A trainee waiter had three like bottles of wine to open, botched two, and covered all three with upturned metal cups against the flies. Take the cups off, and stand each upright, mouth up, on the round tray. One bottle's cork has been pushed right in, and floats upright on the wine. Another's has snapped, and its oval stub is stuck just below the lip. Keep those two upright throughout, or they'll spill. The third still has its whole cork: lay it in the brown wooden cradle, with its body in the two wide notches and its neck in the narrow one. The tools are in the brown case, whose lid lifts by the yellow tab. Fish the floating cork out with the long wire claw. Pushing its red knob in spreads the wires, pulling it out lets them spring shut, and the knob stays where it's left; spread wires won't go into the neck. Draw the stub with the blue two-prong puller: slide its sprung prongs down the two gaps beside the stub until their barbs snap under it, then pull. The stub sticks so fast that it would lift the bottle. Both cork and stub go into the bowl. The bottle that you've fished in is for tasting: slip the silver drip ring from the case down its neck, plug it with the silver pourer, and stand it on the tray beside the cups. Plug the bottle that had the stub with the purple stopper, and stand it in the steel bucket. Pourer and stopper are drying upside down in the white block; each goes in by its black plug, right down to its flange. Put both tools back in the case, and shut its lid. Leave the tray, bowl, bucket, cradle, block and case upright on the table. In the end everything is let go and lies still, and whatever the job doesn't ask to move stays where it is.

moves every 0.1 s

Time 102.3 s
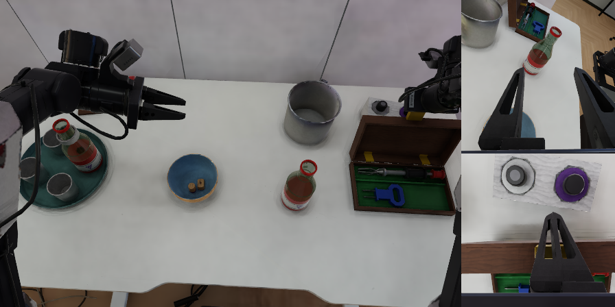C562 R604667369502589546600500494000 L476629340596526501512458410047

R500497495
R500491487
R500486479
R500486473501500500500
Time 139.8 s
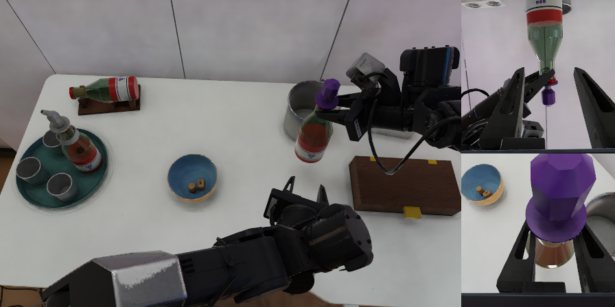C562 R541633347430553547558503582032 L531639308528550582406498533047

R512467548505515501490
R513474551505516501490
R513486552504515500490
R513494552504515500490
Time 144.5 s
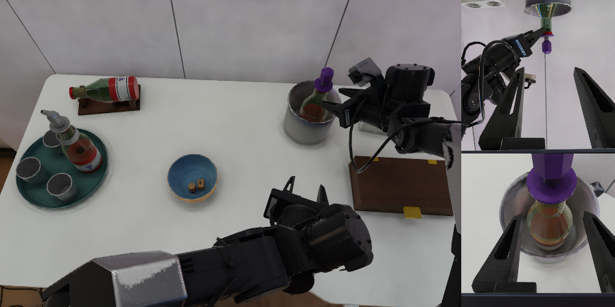C562 R555657368450551570582501558056 L531639308528550582406498533047

R520465473
R516472478
R508485488
R503495495
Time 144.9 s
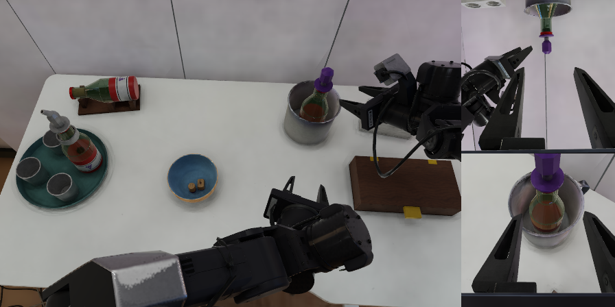C562 R561647362450549571582500557056 L531639308528550582406498533047

hold
hold
hold
hold
hold
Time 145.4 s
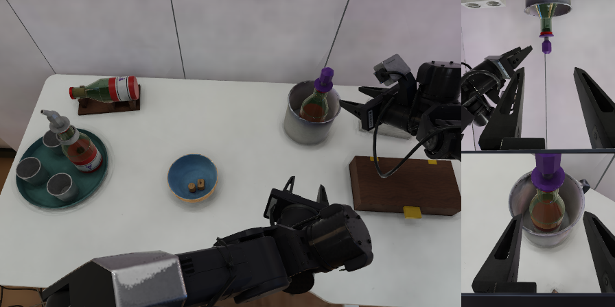C562 R561647362450550571582500558056 L531639308528550582406498533047

hold
hold
hold
hold
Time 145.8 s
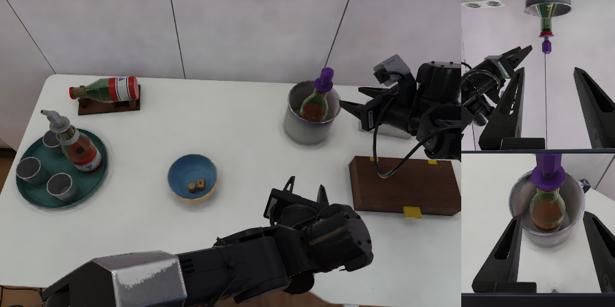C562 R561647362450550571582500558056 L531639308528550582406498533047

hold
hold
hold
hold
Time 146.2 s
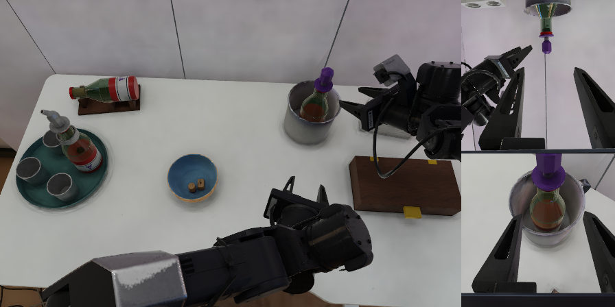C562 R561647362450550571582500558056 L531639308528550582406498533047

hold
hold
hold
hold
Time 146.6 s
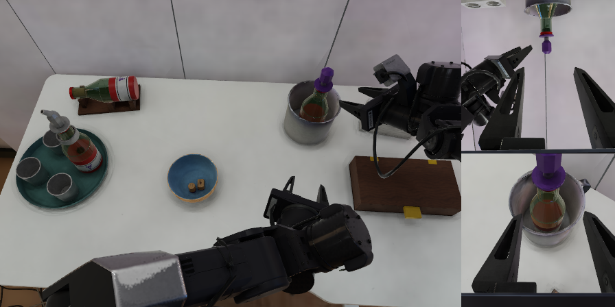C562 R561647362450550571582500558056 L531639308528550582406498533047

done
